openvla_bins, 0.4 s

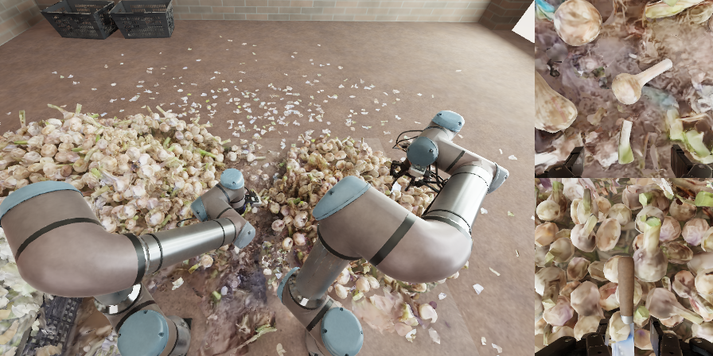R 524 27 919, -2 63 78, -83 -44 34, 45. L -123 192 1010, -2 63 78, 18 -77 62, 88. Camera 964, 1 -63 -78

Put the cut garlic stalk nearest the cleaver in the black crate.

128 128 128 128 128 128 129 128 137 139 128 128 128 137
